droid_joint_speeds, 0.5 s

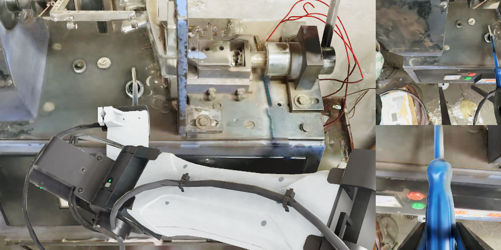R joints 65 106 68 -36 29 55, 235 82 385, 53 1 -85, 9 -100 4, 24. L joints 12 77 97 -83 5 11, 276 277 629, 46 1 -89, 2 -100 0, 98. Camera 3 17 1019, 43 -2 -90, 0 -100 2

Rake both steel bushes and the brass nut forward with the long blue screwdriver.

[0.12, -0.08, -0.12, -0.01, 0.02, 0.13, 1.00, 0.00, 0.00, 0.00, 0.00, 0.00, 0.00, 0.00]
